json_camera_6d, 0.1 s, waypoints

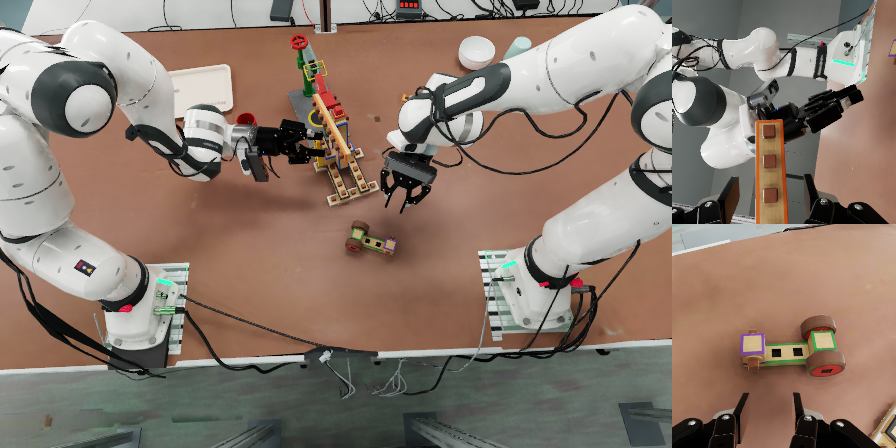R 160 -49 1022, -27 79 55, -91 -39 13, 40. L -39 -204 967, 99 9 -14, 7 53 84, 58. Camera 1030, -1 -39 -92
{"right": {"position": [0.160, -0.049, 1.022], "rotation": [-0.315, 0.468, -0.826, -0.911, -0.392, 0.126], "gripper": 0.040}, "left": {"position": [-0.039, -0.204, 0.967], "rotation": [-0.154, 0.842, -0.518, 0.069, 0.532, 0.844], "gripper": 0.058}}

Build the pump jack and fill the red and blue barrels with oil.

{"right": {"position": [0.171, -0.030, 1.027], "rotation": [-0.314, 0.529, -0.788, -0.927, -0.352, 0.133], "gripper": 0.039}, "left": {"position": [-0.043, -0.205, 0.967], "rotation": [-0.152, 0.838, -0.524, 0.071, 0.538, 0.840], "gripper": 0.057}}
